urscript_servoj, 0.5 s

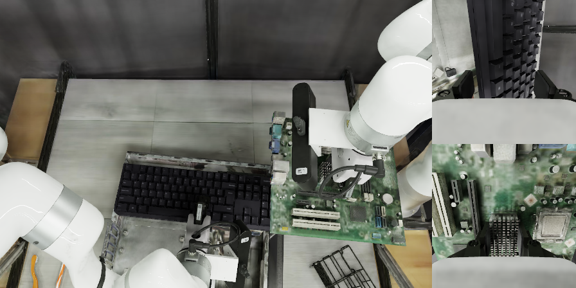R joints 59 -46 -29 50 -21 91 41, -60 -264 337, 0 0 -100, 100 -8 0, 36. L joints -27 38 -2 91 47 83 -42, -89 -7 126, 79 -7 -61, 61 -6 79, 77. Camera -312 -37 973, 43 0 -90, 2 -100 1
servoj([1.0281, -0.8011, -0.4989, 0.8703, -0.3591, 1.5879, 0.7126]) # right
rq_move(150) # right
servoj([-0.4680, 0.6624, -0.0388, 1.5867, 0.8272, 1.4507, -0.7360]) # left
rq_move(34) # left

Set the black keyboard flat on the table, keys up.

rq_move(255) # right
servoj([-0.4527, 0.6593, -0.0325, 1.5573, 0.8362, 1.4205, -0.7435]) # left
rq_move(36) # left
